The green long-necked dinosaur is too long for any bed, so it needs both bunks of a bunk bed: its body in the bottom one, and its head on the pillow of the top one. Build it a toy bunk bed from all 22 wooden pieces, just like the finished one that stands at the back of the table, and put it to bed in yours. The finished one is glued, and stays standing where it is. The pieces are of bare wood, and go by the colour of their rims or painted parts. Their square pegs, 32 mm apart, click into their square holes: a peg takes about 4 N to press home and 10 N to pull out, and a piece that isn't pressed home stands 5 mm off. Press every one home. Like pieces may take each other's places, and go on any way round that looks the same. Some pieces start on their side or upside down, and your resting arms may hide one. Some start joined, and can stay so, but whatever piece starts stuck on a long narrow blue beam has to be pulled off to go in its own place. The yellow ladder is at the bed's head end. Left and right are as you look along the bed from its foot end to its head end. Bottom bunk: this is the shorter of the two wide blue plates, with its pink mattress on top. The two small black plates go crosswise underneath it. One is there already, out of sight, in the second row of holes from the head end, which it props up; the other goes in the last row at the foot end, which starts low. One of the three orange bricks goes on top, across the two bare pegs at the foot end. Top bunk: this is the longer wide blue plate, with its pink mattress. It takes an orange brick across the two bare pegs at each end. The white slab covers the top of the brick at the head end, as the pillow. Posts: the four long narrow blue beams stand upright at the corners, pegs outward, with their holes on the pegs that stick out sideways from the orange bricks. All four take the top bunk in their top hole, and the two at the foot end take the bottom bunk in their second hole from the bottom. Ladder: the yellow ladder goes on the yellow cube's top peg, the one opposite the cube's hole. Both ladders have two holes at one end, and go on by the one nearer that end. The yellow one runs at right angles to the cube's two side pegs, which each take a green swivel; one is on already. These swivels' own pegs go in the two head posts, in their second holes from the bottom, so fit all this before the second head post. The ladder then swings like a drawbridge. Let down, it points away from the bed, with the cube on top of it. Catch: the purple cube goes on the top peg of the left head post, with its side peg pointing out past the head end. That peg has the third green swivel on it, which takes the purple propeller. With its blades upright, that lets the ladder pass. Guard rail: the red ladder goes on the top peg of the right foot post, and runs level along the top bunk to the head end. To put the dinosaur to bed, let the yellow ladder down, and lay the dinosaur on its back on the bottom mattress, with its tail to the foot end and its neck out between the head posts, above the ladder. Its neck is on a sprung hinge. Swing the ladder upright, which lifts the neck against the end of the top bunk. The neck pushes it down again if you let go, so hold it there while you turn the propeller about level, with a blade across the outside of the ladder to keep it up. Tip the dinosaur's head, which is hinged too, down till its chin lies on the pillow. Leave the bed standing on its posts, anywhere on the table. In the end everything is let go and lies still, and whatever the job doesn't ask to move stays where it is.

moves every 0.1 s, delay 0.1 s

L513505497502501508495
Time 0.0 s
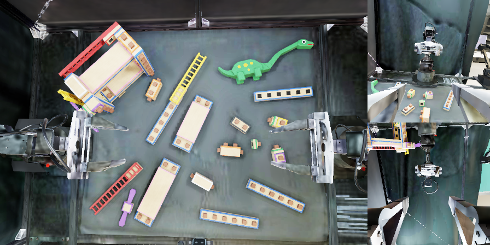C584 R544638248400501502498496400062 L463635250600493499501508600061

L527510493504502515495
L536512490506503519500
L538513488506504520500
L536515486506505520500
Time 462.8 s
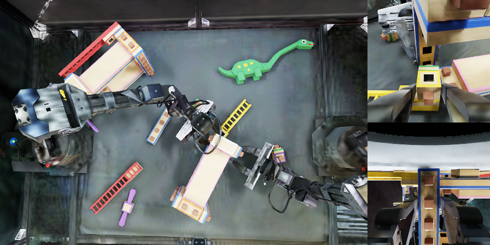C584 R528700246414517548452500412031 L517700255564550442566502575030

R500503499 L502495509
R501503499 L502494509
R501503500 L502492511
R500503500 L501491511
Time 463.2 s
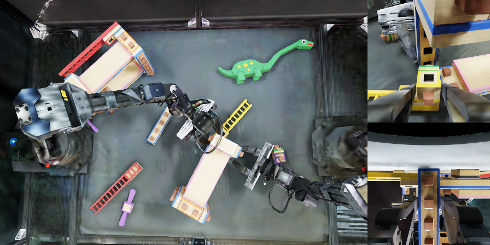C584 R528700246414517548452500412031 L518699255563550441567503574030

R500503500 L500492511
R500503500 L500493513
R500503499 L500493511500497499490
R501503499 L500495509500495499490
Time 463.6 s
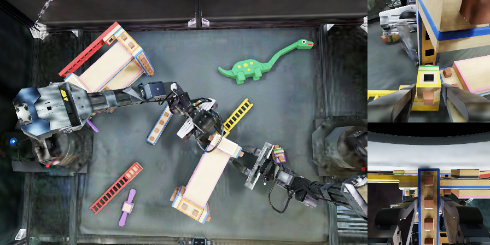C584 R528700246414517548452500412031 L518699256563550440568503574030

R501503499 L500496508500493497490
R500503500 L499496506499492496490
R500503500 L499495506499492495490
R500503500 L500496505499492495490
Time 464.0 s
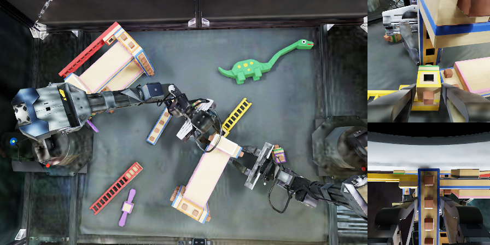C584 R528700246414517548452500412031 L518700255567548443564503577030

R501503499 L500496504498492495490
R500503499 L500496503497492495490
R501503500 L500497502496493496490
R501503500 L501497503496493496490
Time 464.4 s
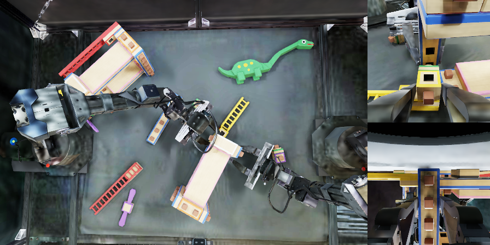C584 R528700246414517548452500412031 L517700255572543446559502581030

R500503500 L501498502495493495490
R500503500 L501499502495493495490
R501503500 L501499501496493494490
R500503499 L502499500498494494490
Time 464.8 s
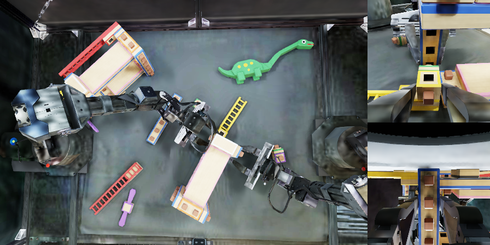C584 R528700246414517548452500412031 L517701254577538448555502583030

R500503500 L502500499499494493490
R500503500 L501500498499494493490
R500503499 L501500497499494493490
R500503499 L502500497499494493490
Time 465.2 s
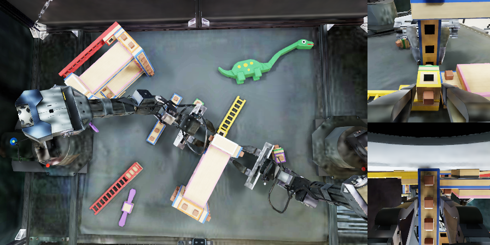C584 R528700246414517548452500413031 L516702254582531453550497586030

R500503499 L502499495497496496490
R500503500 L502498495495498499490
R500503499 L502498495496499500490
R500503499 L501498495
